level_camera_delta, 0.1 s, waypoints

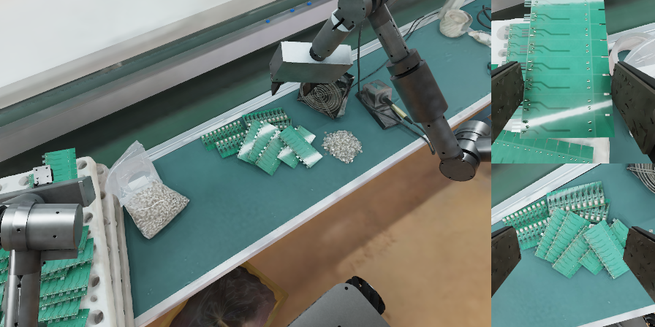R 110 575 546, -20 93 30, 98 17 13, 75. L -376 580 275, -30 79 54, 94 13 32, 59. Camera 810, 0 86 50, 100 0 0

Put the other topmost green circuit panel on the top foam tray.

R500500500500500500498 L498512500500501500495
